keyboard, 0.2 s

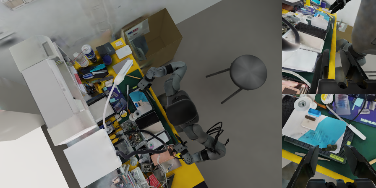R 1 1348 263, -42 75 -51, -76 2 65, 50. L 217 1311 -58, -46 32 83, 79 -28 55, 22. Camera 1422, 0 99 17, 100 0 0

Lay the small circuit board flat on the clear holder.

R> d1 f1 s1 x1 L> a1 w5 i1 x1
